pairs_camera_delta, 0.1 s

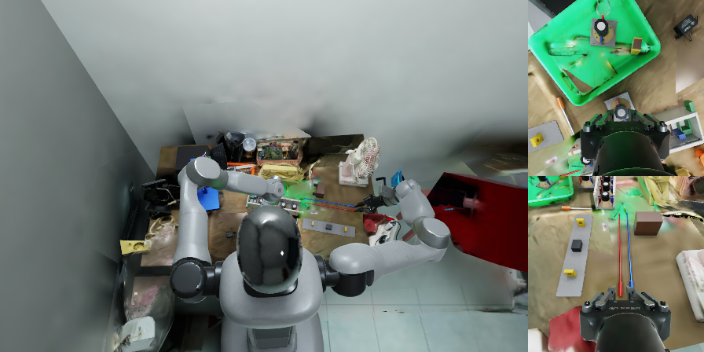R 459 164 1582, -54 32 78, 19 -85 48, 20. L 36 199 1562, 2 49 87, -87 -43 26, 28. Camera 1502, -2 -49 -87

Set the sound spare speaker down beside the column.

R: rotation rx=+0.0 ry=+0.0 rz=+0.0 | L: position x=+0 y=+3 z=+7 rotation rx=+0.1 ry=+0.0 rz=+0.0 grip=-28
